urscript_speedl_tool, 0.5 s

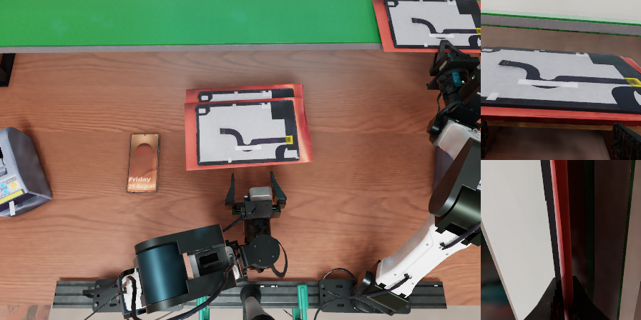R 473 694 522, 0 8 100, -3 100 -8, 7. L 30 765 224, -5 1 100, 100 -4 5, 80. Camera 910, 0 94 33, 100 0 0

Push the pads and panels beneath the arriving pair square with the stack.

speedl(in_tool([-0.001, -0.007, -0.001, 0.01, 0.00, 0.00]), a=5) # right
rq_move(255) # right
speedl(in_tool([-0.001, -0.001, 0.000, -0.01, -0.01, 0.00]), a=5) # left
rq_move(42) # left
